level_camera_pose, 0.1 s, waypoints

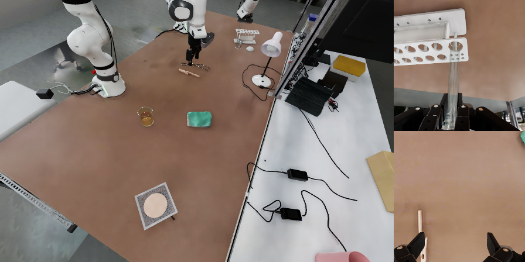R 20 570 936, 0 100 0, -45 0 -89, 89. L 443 557 1649, 6 67 74, -100 -1 9, 18. Camera 760, 6 81 58, 100 -7 0
R505643484500600500455500411089 L611639662506567574400499509018

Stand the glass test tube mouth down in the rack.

R505642484499600500455499411089 L610644660507563577400500509000
